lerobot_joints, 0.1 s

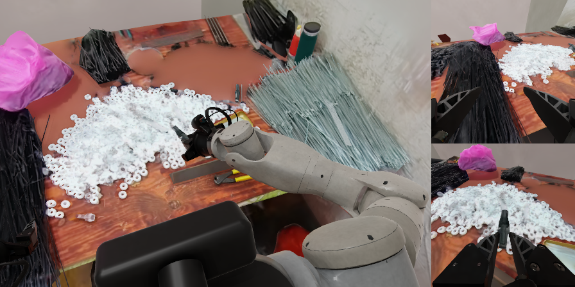R joints -62 -39 40 -106 64 34 -19, 500 -130 89, 68 35 -64, 46 -89 1, 19. L joints 116 -81 -124 -134 7 49 -50, 359 312 156, 79 -19 -58, -25 -97 -2, 82. Camera -14 7 846, 52 -23 -82, -34 -94 4
{"right_j1.pos": -62.1, "right_j2.pos": -38.8, "right_j3.pos": 40.1, "right_j4.pos": -106.2, "right_j5.pos": 63.6, "right_j6.pos": 33.8, "right_j7.pos": -19.2, "right_grip.pos": 23, "left_j1.pos": 116.0, "left_j2.pos": -80.9, "left_j3.pos": -124.2, "left_j4.pos": -133.7, "left_j5.pos": 6.8, "left_j6.pos": 49.3, "left_j7.pos": -50.4, "left_grip.pos": 100}

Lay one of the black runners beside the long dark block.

{"right_j1.pos": -63.6, "right_j2.pos": -37.4, "right_j3.pos": 36.9, "right_j4.pos": -112.2, "right_j5.pos": 59.6, "right_j6.pos": 33.7, "right_j7.pos": -15.5, "right_grip.pos": 0, "left_j1.pos": 116.0, "left_j2.pos": -80.9, "left_j3.pos": -124.2, "left_j4.pos": -133.7, "left_j5.pos": 6.8, "left_j6.pos": 49.3, "left_j7.pos": -50.4, "left_grip.pos": 100}
